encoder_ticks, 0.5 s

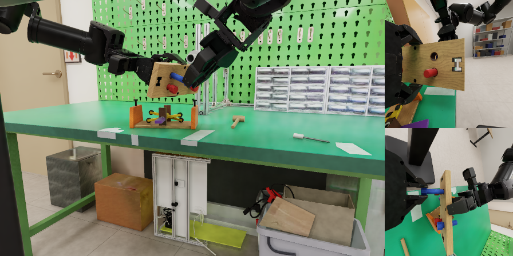R joints -27 -64 46 -121 -36 37 47, 369 -132 160, 2 72 -70, 99 -11 -9, 21. L joints -51 35 -78 -82 -46 -35 2, 435 -70 161, 9 -94 -33, 6 34 -94, 96. Camera -280 -426 172, 90 40 -19, 41 -91 0
1737,1320,2571,668,1643,2463,2588,21,1464,2452,1162,1112,1528,1648,2067,96

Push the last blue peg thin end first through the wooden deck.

1733,1326,2572,662,1644,2473,2585,0,1464,2452,1162,1112,1528,1648,2067,54
